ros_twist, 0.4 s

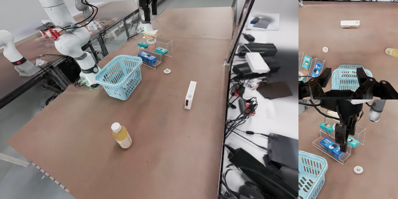R 557 52 464, -2 -1 -100, 2 -100 1, 63. Camera 841 -542 642, -36 56 -74, 90 41 -13

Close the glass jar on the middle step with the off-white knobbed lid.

twist: {linear: {x: 0.044, y: 0.059, z: -0.097}, angular: {x: 0.00, y: 0.00, z: 0.07}}
gripper: {position: 0.063}
